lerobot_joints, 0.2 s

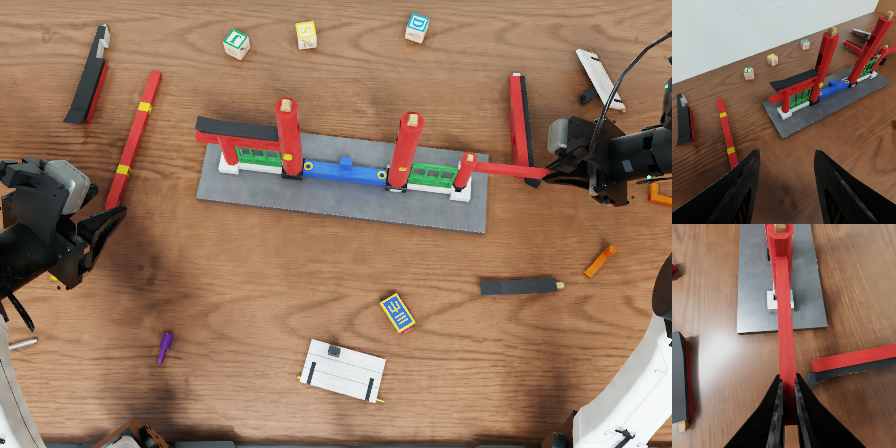R joints -19 122 93 -70 -42 -107, 386 -269 97, 11 66 -74, 99 -13 2, 10. L joints 36 70 52 -45 57 59, 288 293 219, 70 -51 -50, -59 -81 0, 44. Camera 31 37 885, 33 -1 -94, 1 -100 1
{"right_j1.pos": -19.2, "right_j2.pos": 122.0, "right_j3.pos": 92.8, "right_j4.pos": -70.5, "right_j5.pos": -42.4, "right_j6.pos": -106.5, "right_grip.pos": 11, "left_j1.pos": 35.8, "left_j2.pos": 70.1, "left_j3.pos": 51.8, "left_j4.pos": -45.4, "left_j5.pos": 56.5, "left_j6.pos": 58.9, "left_grip.pos": 47}

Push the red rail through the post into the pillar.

{"right_j1.pos": -17.2, "right_j2.pos": 122.5, "right_j3.pos": 92.2, "right_j4.pos": -70.0, "right_j5.pos": -43.1, "right_j6.pos": -105.3, "right_grip.pos": 9, "left_j1.pos": 35.8, "left_j2.pos": 70.1, "left_j3.pos": 51.8, "left_j4.pos": -45.4, "left_j5.pos": 56.5, "left_j6.pos": 58.9, "left_grip.pos": 48}
